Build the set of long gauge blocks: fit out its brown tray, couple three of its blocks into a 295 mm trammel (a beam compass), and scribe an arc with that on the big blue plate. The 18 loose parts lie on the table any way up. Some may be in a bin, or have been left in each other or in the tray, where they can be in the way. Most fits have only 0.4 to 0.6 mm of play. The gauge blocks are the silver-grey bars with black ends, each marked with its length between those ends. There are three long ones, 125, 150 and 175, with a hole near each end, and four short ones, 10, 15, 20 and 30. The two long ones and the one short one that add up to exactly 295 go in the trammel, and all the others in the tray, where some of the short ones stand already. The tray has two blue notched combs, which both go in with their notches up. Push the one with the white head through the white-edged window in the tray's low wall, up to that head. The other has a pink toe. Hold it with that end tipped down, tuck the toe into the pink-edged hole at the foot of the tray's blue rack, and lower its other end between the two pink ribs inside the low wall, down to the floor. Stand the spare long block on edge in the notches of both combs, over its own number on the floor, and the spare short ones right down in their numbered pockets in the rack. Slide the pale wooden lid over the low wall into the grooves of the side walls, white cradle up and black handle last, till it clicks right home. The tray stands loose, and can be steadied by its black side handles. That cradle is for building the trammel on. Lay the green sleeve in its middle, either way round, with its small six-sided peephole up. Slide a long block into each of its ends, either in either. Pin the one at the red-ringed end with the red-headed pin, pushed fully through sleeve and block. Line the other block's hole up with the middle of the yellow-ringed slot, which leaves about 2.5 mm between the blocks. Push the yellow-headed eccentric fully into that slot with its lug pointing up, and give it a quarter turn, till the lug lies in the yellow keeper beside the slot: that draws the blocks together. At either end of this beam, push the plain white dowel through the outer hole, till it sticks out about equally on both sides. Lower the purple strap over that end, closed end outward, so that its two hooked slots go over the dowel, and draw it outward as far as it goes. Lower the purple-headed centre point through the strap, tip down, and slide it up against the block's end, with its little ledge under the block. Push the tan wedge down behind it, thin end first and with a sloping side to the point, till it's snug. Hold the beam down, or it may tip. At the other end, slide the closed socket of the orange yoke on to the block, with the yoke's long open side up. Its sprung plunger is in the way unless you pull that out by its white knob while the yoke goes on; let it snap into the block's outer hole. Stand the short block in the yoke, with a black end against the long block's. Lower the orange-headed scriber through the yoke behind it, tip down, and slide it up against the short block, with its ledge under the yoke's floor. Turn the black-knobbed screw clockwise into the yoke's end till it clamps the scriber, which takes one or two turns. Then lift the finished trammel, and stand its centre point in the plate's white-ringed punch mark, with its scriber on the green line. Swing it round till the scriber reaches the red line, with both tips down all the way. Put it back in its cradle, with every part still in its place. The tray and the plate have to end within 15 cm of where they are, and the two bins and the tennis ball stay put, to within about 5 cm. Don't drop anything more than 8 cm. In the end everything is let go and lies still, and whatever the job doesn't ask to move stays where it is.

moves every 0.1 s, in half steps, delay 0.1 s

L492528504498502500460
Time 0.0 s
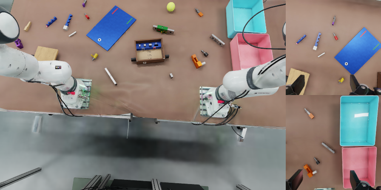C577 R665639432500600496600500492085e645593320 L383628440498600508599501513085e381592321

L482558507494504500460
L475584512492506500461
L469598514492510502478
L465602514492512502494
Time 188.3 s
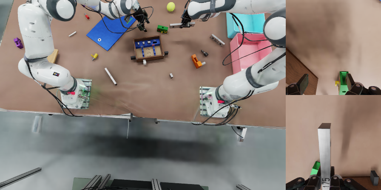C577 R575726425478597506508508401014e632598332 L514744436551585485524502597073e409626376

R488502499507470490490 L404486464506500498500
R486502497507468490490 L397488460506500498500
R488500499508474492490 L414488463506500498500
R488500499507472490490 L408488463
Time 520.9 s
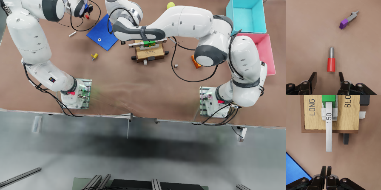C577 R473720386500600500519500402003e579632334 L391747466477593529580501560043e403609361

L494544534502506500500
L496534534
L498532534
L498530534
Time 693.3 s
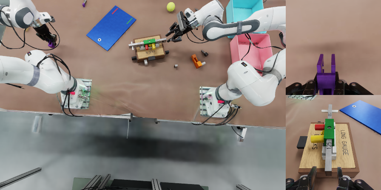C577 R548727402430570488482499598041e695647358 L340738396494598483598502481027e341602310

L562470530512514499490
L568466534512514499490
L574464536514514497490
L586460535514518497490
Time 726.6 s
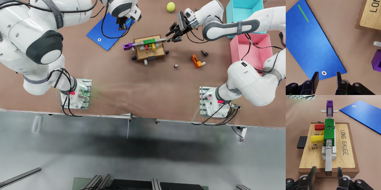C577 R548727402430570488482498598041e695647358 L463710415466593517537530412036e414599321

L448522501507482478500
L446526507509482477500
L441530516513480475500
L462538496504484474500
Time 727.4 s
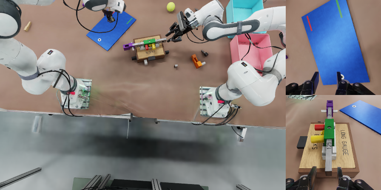C577 R548727402430570488482498598041e695647358 L443709431475592530553539425036e383594336

L466524506511484475500
L465522510512484473500
L457522521514482471500
L468522508511486475500
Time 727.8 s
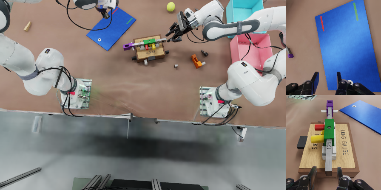C577 R548727402430570488482498598041e695647358 L434709439480591537561541433036e375595338

L467520510510486473500
L467518514512484471500
L461518522514482469500
L473520510508486473500
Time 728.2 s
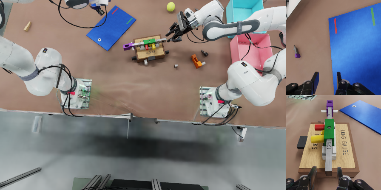C577 R548727402430570488482498598041e695647358 L425709446484588544569542440036e370595337

L469522512508486471500e452510503
L467520516512486469500e460508504
L461520524514484467500
L475522512508486469500
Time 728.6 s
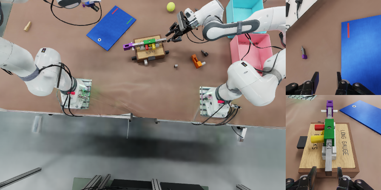C577 R548727402430570488482498598041e695647358 L416709454489586550575540448036e367595337

L471524516508486469500
L469524522510484469500
L462524530514482469500
L475522520511484477500
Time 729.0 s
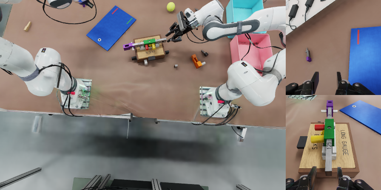C577 R548727402430570488482498598041e695647358 L407710461497583556583533455036e364596338

L476522528511484479500
L478522535513484477500
L474526540514484473500
L474542542512484469500
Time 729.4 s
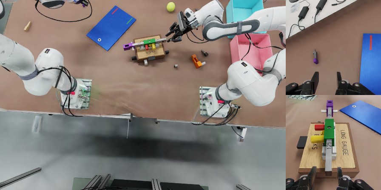C577 R548727402430570488482498598041e695647358 L398711467499578562588531463036e362598342

L476560541510486463500
L486572537506490460500
L492590537503490458500
L496600538503492458500
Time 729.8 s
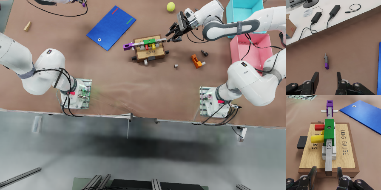C577 R548727402430570488482498598041e695647358 L387713475500572570592528472036e353603347

L502604538504492460500
L508608534504492460500
L510610531504492460500
L512606525504494462500
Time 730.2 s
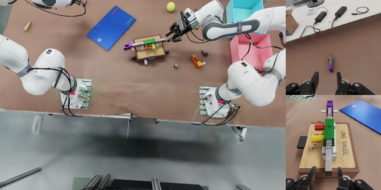C577 R548727402430570488482498598041e695647358 L379724482504568574595521476036e336616354

L525586517502496466500e418618533
L531576510500496468500e433606526
L537566508500496472500
L540556504500496474500
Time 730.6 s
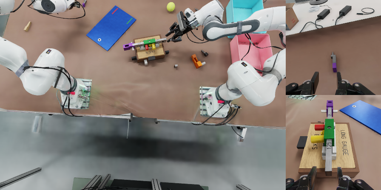C577 R548727402430570488482498598041e695647358 L373735487508565576597513479036e324631358

L542552499501498476500
L544548495499498476500
L546544493499498478500
L548540491499498478500
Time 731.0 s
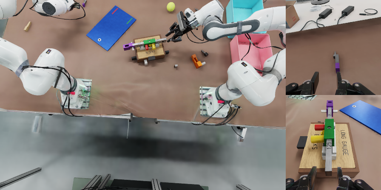C577 R548727402430570488482498598041e695647358 L371740490509563577598510480036e320639359

L549538489499498478500
L551538487497498478500
L551538487497500480500
L553532485497500480500e474558498
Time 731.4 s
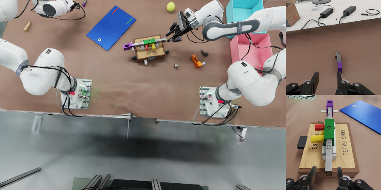C577 R548727402430570488482498598041e695647358 L369743491509562578598509481036e318643360

L555528483497500482500e476552497
L559522480497502482500
L561518480497502484500
L561514482499504484500
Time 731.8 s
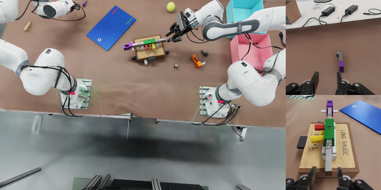C577 R548727402430570488482498598041e695647358 L368745491509562578598507483036e317646360

L561512482499504486500
L555512481497504488500
L541512482497502490500
L521510485
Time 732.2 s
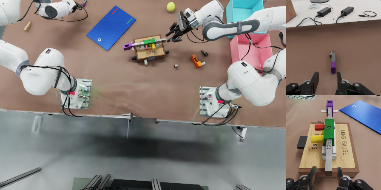C577 R548727402430570488482498598041e695647358 L374746491514562577598502481036e316649360

L505504490
L494498492
L492496496
L494496498
